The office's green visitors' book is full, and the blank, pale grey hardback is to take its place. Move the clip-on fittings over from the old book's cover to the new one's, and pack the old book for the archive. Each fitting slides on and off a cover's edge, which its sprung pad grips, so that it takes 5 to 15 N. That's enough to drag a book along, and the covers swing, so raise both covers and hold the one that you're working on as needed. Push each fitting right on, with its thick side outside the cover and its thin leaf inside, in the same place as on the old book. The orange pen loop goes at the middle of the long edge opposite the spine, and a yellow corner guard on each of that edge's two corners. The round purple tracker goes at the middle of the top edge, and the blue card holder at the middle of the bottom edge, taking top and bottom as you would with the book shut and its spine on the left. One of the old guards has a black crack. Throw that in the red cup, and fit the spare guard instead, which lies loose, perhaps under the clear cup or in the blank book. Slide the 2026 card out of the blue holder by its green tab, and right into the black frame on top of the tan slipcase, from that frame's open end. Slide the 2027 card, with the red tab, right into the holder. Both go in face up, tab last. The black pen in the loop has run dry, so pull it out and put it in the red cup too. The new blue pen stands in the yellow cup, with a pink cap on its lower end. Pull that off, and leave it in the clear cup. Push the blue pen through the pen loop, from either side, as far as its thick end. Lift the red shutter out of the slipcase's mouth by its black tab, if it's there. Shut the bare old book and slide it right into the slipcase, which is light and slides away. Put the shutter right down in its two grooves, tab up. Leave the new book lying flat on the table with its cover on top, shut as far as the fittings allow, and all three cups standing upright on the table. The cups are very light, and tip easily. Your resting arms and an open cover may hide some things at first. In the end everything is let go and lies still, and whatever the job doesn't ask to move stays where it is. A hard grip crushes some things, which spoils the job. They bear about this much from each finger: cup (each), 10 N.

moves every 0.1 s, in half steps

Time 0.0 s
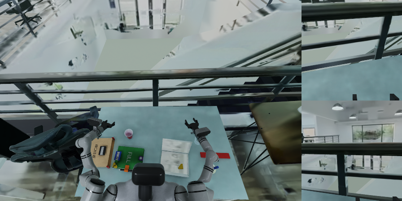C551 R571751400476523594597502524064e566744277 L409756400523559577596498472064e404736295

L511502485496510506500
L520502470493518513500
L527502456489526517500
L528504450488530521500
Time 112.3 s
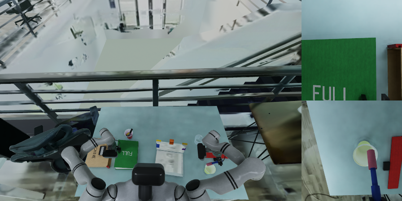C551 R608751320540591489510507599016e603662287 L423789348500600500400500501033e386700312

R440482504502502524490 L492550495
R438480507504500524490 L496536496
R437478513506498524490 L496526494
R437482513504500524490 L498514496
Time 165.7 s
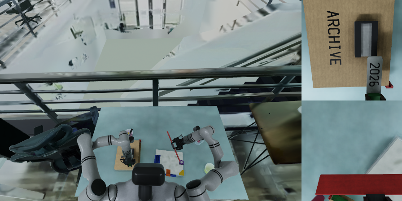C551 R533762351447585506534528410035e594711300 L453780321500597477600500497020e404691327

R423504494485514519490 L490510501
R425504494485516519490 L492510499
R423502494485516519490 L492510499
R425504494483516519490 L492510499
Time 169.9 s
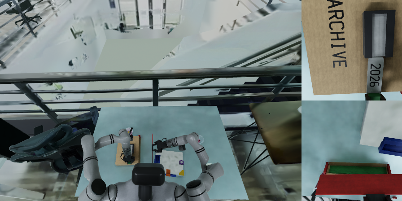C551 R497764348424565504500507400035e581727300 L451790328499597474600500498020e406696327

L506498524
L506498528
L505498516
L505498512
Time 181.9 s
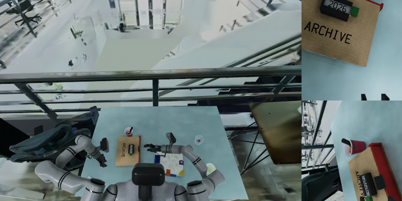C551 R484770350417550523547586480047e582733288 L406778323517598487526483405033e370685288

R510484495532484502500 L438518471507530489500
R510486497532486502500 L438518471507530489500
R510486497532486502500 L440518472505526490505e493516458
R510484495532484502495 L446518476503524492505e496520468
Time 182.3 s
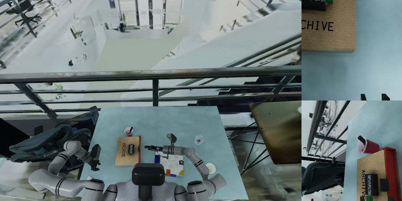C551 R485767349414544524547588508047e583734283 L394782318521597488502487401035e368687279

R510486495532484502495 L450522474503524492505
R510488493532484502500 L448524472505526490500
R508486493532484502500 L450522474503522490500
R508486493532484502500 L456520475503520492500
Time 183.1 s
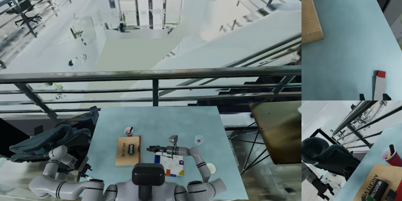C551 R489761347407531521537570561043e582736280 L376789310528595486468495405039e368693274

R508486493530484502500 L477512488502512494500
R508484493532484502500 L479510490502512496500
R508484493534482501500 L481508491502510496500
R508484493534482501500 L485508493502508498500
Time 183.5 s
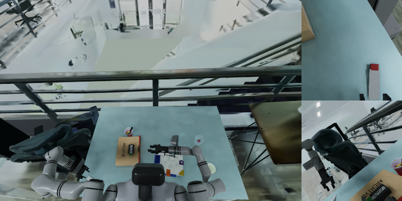C551 R491758345405527516528552581043e581736280 L372791308529595485460498408039e369695275

R506484496532484502495 L487508493502506498500
R506484494532484502495 L487508493500506498500
R508484493534482501500 L489506493500506498500
R508482493534482501500 L492506497502506498500
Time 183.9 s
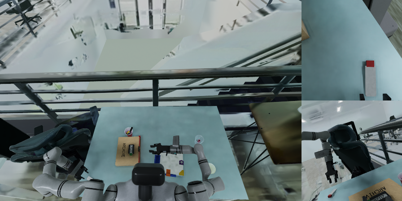C551 R492755343403523510517530594038e580736283 L369792307530594485456500410039e369696276

R504488498518490501500 L496504496
R504490498516492501500 L496502498500502498500
R506490498526488500500 L496502496
R506490498520490500500 L496504498500502498500
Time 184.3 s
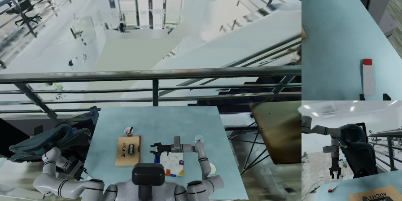C551 R493754343402521506509515598038e580735286 L368792306530594485454500411039e369696277

R506488498520488500500
R506488496528486500500
R504490498520490500500
R502494498508496501500
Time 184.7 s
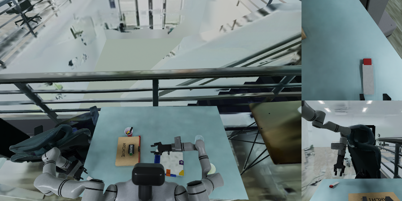C551 R494752342402521502502500600038e580735288 L368792306531594485454501411039e369697277

hold
hold
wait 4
L517508491
L533518481
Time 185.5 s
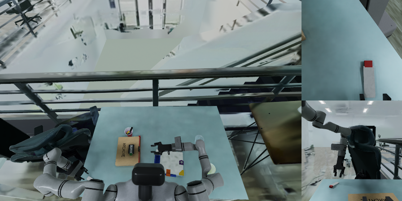C551 R494751342402520502502500600038e580734288 L370794305531594484454500411039e369697276

L542524475
L542526475
L535530479
L525534482
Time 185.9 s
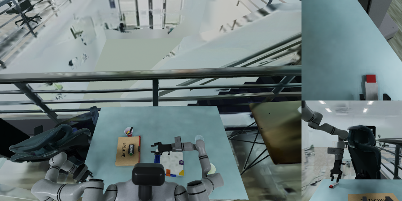C551 R494751342402520502502500600038e580735288 L378799301531594485454501411039e369698270

L517532487
L513530491
L508516495500500500495
L502506498500500500495
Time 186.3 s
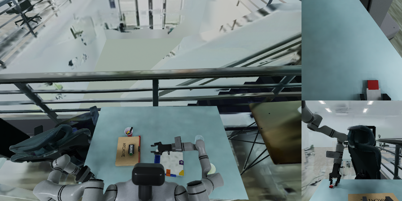C551 R494751342402520502502500600038e580735288 L380804300531594484453501412037e370701269

L500500500500500500495
L500500500500500500495
L500500500500500500495
L500500500500500500495
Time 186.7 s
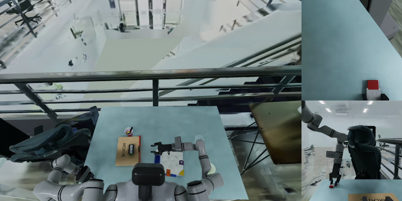C551 R494751342402520502502500600038e580735288 L380804300531594484453501412031e370701269

L500500500500500500495
L500500500500500500495
L500500500500500500495
L500500500500500500495
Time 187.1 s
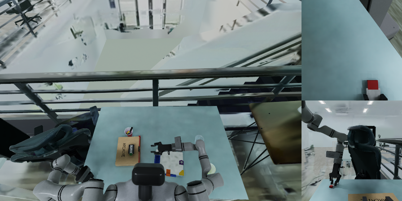C551 R494751342402520502502500600038e580735288 L380804300531594484453501412026e370701269

L500500500500500500495
L500500500500500500495
L500476500500500500508
L500452500
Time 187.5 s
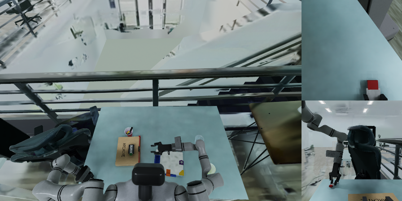C551 R494751342402520502502500600038e580735288 L381801300531594484453501412025e369699268

L500430502502502500500
L502424502504504502500
L517426513516512499500
L530432520524520494500e501464456
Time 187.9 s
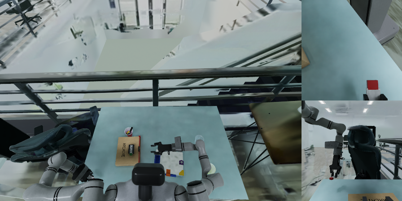C551 R494751342402520502502500600038e580735288 L384786303532594490447509416025e368690263

L538448521526524494500e505480456
L542462521526524494500
L542468523528524494500
L542470525530524494500
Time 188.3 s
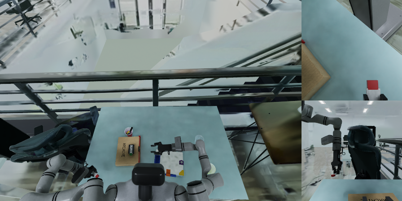C551 R494751342402520502502500600038e580735288 L393778308535594502434527430025e369687256

L544472523528524494500
L544472525527524492500
L546470527527524492500
L546472527527524492500
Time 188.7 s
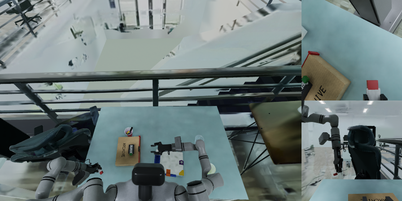C551 R494751342402520502502500600038e580735288 L402773313541590514424543451025e370688251

L548472526529524492500
L546470527529524492500
L548470526527524492500
L546470529527524492500
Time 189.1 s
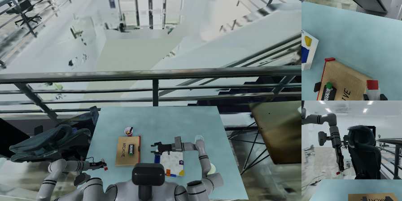C551 R494751342402520502502500600038e580735288 L411767319550584523420554475025e372692247

L548470528529526492500e510540493
L548470528529526492500e510544497
L550470528529526492500
L550470528529524492500
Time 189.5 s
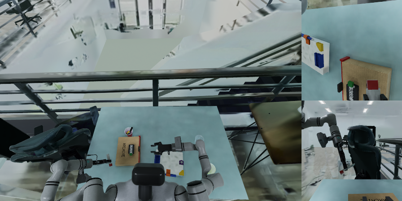C551 R494751342402520502502500600038e580735288 L420761324559575530421561503025e373700247

L552472526529524490500
L552472526529526490500
L550474526529526492500
L550476524529526492500
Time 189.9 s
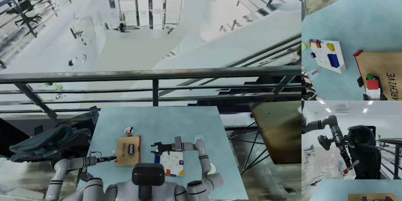C551 R494751342402520502502500600038e580735288 L430756329568565533427561531025e375707250

L552478522527524492500
L554480520527524492500
L554480520527526492500
L554482518527526490500e519550537
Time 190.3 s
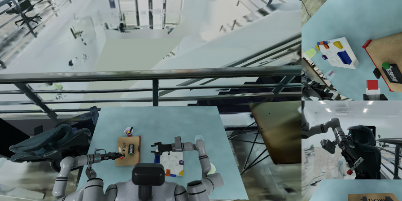C551 R494751342402520502502500600038e580735288 L439753333576556532436557552025e376713255

L555484518527526490500e521550539
L555486518529526492500
L557486516529526492500
L557488514527526492500
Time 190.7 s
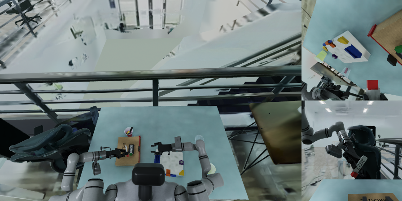C551 R494751342402520502502500600038e580735288 L452750336586544526453545576025e381723263

L557490514527526492500
L557492514527526492500
L557492512527526492500
L559492512527526492500
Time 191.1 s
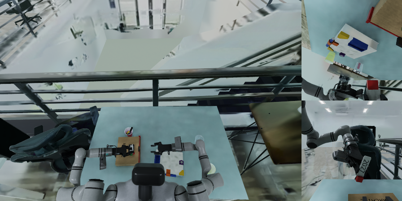C551 R494751342402520502502500600038e580735288 L461749339591536519469532589025e385728271

L559494510527526492500
L557494510525526492500
L536494505516516495500e527518536
L531494506514514495500e526514530
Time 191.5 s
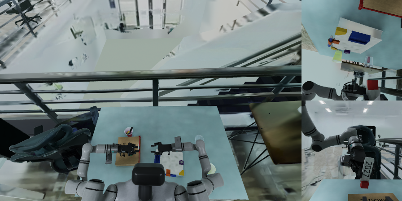C551 R494751342402520502502500600038e580735288 L472748340595530510485517597025e390732281

L531496506516514495500
L533494508516514495500
L524496502512512497500
L518496503508508497500
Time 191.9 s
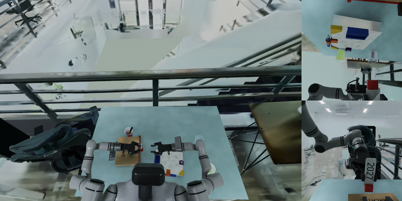C551 R494751342402520502502500600038e580735288 L477747342597526503495507600025e394733287

L516498503508508497500
L516498503508508497500
L516498503508506497500
L516498501508506497500
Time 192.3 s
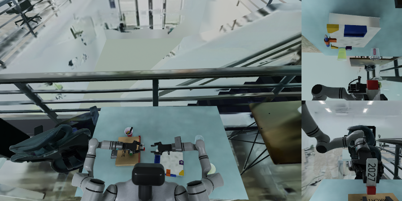C551 R494751342402520502502500600038e580735288 L480747342597524501499502600025e396734290

L514500501506506500500
L508498501
hold
hold
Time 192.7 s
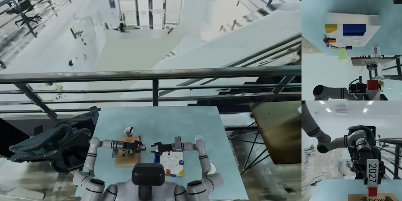C551 R494751342402520502502500600038e580735288 L482747342597524499501499600025e397733292

hold
R482504503500500498500
R466506505
R470506502502500496500
R476504500
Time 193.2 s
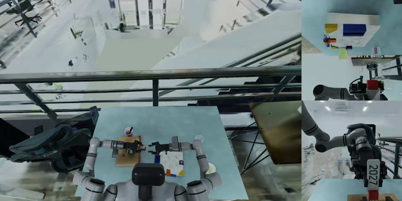C551 R490752342402522502502500600038e578735289 L482747342597524499502499600025e397733292

R476504500
R476506500
R480504501
R490502501
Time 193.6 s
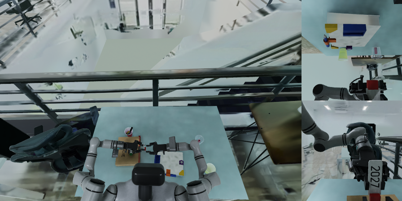C551 R485753343403522502502499600038e576736289 L482747342597524499502499600025e397733292

R490502499
R486504499
R484506499
R486504501
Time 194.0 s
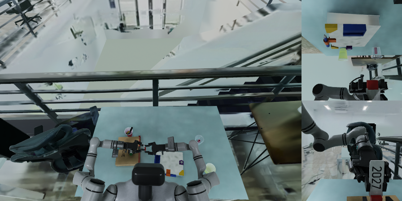C551 R483754342403522502502499600038e575737289 L482747342597524499502499600025e397733292

R492502501500500500495
R496502500500500500495
R498502500500500500495
R498502500500500498495
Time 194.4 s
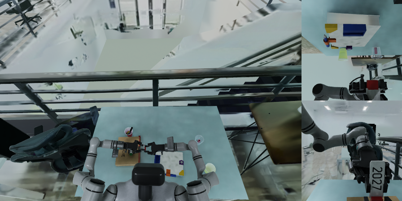C551 R482754342402522502502499600034e575737289 L482747342597524499502499600025e397733292

R500502500500500498495
R500502500500500500495
R500502500500500500495
R500500500500500500495
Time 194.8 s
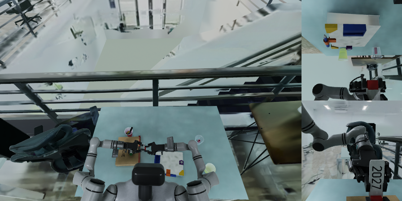C551 R482754343403522503502499600026e575737289 L482747342597524499502499600025e397733292

R500498498500500500495
R500500500500500500495
R500502500500500500495
R500500500500500500495
